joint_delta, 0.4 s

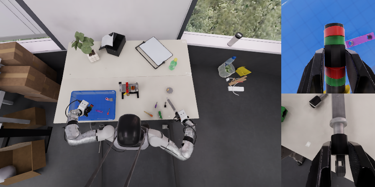R joints 49 -66 -34 -2 44 6 49, 167 -347 60, 61 28 -74, 49 -87 7, 21. L joints -89 121 -118 3 -65 6 -47, 188 356 75, 39 -25 -88, -51 -86 1, 25. Camera 19 -43 1053, 30 0 -95, 3 -100 1

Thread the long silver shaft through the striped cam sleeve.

R533379412389520469678485 L458519693233612634414486
